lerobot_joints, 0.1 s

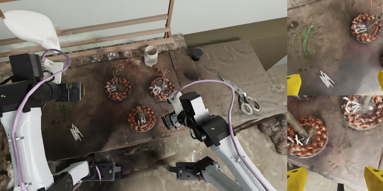R joints 28 59 54 -52 -5 -1, 227 -116 191, 45 33 -83, 52 -85 -6, 70. L joints 12 78 99 -83 6 12, 280 291 314, 48 -1 -88, -3 -100 -1, 94. Camera 19 3 867, 39 0 -92, 0 -100 -1
{"right_j1.pos": 27.8, "right_j2.pos": 58.8, "right_j3.pos": 54.4, "right_j4.pos": -52.1, "right_j5.pos": -4.8, "right_j6.pos": -1.5, "right_grip.pos": 74, "left_j1.pos": 12.1, "left_j2.pos": 77.9, "left_j3.pos": 98.7, "left_j4.pos": -83.0, "left_j5.pos": 6.1, "left_j6.pos": 12.0, "left_grip.pos": 100}

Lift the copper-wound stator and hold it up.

{"right_j1.pos": 39.3, "right_j2.pos": 61.2, "right_j3.pos": 45.6, "right_j4.pos": -32.4, "right_j5.pos": -3.4, "right_j6.pos": 1.9, "right_grip.pos": 74, "left_j1.pos": 12.1, "left_j2.pos": 77.9, "left_j3.pos": 98.7, "left_j4.pos": -83.0, "left_j5.pos": 6.1, "left_j6.pos": 12.0, "left_grip.pos": 100}
